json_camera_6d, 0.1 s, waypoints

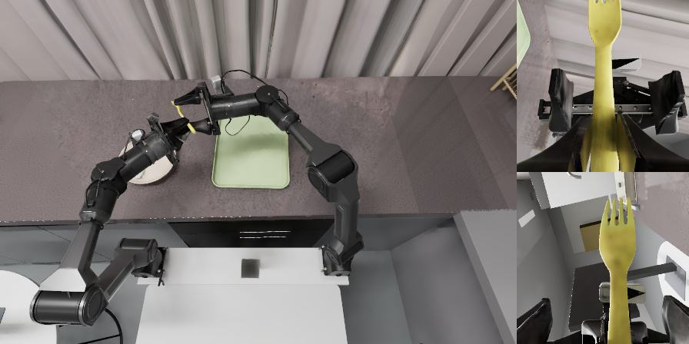R -196 -153 722, -99 15 2, 11 62 77, 79. L -186 -119 704, 66 -62 43, -8 -63 -78, 18. Camera 829, 1 -49 -87
{"right": {"position": [-0.196, -0.153, 0.722], "rotation": [-0.109, -0.767, 0.632, 0.112, 0.622, 0.775], "gripper": 0.079}, "left": {"position": [-0.186, -0.119, 0.704], "rotation": [-0.746, -0.479, 0.463, -0.080, -0.626, -0.776], "gripper": 0.018}}

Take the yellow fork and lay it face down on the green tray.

{"right": {"position": [-0.195, -0.152, 0.722], "rotation": [-0.107, -0.766, 0.634, 0.112, 0.624, 0.773], "gripper": 0.080}, "left": {"position": [-0.182, -0.122, 0.698], "rotation": [-0.725, -0.484, 0.490, -0.111, -0.620, -0.777], "gripper": 0.005}}
